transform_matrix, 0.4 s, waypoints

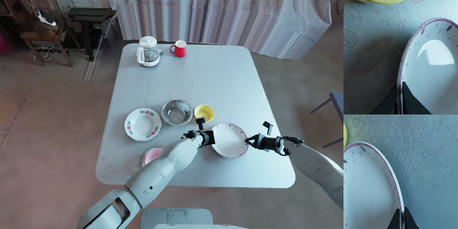R 491 -348 39, 42 50 -76, -8 -81 -58, 6. L 504 -152 37, 36 -54 -76, -6 -82 56, 6. Base. Head 0 60. Camera 163 62 866, 50 -1 -87, 1 -100 2
right matrix: 0.906 -0.078 0.417 0.491 -0.300 -0.813 0.500 -0.348 0.300 -0.578 -0.759 0.039; gripper: 0.006
left matrix: 0.929 -0.064 0.364 0.504 0.156 -0.825 -0.543 -0.152 0.335 0.562 -0.756 0.037; gripper: 0.006
base: 0.000 0.000 0.000
head: 0.000 1.053

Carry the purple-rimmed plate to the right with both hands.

right matrix: 0.904 -0.076 0.421 0.495 -0.301 -0.812 0.500 -0.348 0.304 -0.579 -0.757 0.045; gripper: 0.000
left matrix: 0.928 -0.066 0.368 0.506 0.158 -0.822 -0.547 -0.154 0.338 0.566 -0.752 0.043; gripper: 0.000
